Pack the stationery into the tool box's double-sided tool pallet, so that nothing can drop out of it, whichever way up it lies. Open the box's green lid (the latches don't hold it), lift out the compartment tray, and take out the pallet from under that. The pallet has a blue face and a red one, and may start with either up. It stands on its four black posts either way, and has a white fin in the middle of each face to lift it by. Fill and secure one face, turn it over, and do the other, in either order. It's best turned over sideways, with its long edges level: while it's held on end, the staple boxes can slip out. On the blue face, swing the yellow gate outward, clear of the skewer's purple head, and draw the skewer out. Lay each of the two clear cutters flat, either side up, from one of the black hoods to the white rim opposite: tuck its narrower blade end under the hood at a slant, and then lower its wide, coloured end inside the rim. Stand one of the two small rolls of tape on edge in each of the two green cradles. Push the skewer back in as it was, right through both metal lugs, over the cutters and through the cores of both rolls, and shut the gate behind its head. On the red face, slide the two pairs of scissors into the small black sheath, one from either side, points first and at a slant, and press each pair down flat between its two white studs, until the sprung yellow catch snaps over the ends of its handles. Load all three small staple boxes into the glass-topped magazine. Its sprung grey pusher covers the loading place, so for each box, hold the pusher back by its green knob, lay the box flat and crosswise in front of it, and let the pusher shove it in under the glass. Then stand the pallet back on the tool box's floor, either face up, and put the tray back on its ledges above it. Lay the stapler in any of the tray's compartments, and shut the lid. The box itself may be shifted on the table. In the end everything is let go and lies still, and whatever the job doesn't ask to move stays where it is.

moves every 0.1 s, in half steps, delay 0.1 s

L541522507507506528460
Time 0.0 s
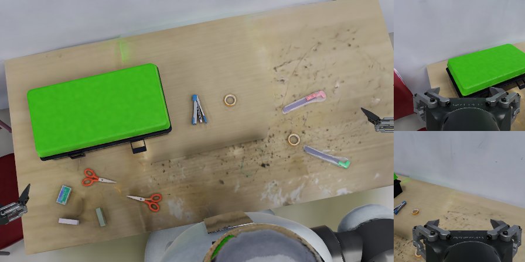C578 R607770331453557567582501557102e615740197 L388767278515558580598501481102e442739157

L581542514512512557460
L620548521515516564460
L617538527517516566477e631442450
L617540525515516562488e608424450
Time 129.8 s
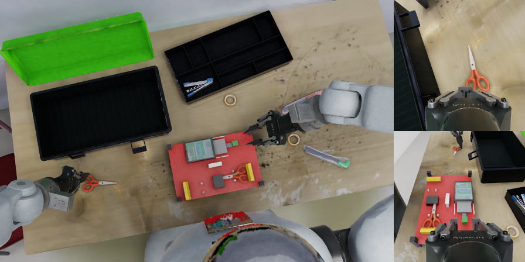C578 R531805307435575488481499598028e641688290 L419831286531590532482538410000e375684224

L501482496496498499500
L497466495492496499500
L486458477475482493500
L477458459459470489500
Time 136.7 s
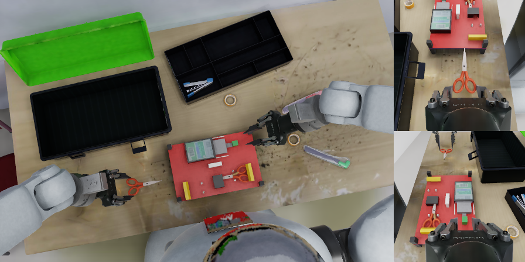C578 R531805307435575488481499598028e641688290 L457813275545589510519501402049e376685227

L629482482491504537490e565512729
L617482484494506535490e628458793
L586488483495508538490e690426792
L551496489496506534490e678436711
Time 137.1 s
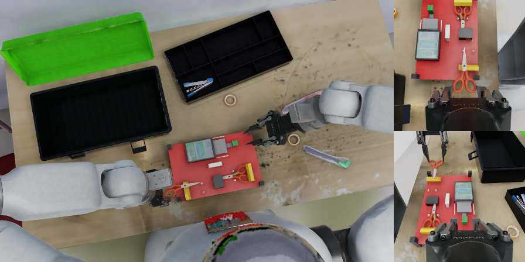C578 R531805307435575488481499598028e641688290 L481810273526597504520499402049e389686264

L538496495499506528490e652456641
L518498503502504513490
L505502505
L501502506
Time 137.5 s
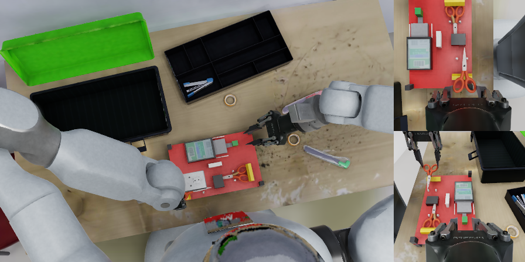C578 R531805307435575488481499598028e641688290 L488809271511599502517500401049e413679290

hold
hold
hold
L504514503499500504490
L505526505498500510490
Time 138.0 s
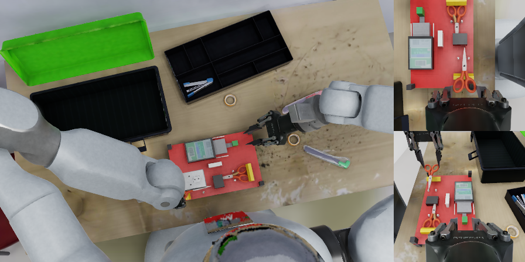C578 R531805307435575488481499598028e641688290 L487810272511599502517501402049e413679290

L507528505499502508490e562498538
L507524507e556486530
L507516507
L513508506500498498490
